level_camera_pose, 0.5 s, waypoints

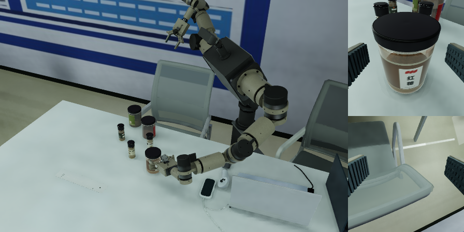R -24 892 2136, -51 84 -20, -73 -30 61, 76. L -88 1168 1318, -45 34 83, 88 -1 48, 76. Camera 1276, 0 56 83, 100 0 0
R494723784449584480427470561076 L478792580455534583588499548076

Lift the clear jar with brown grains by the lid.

L475793585455534583588499548076
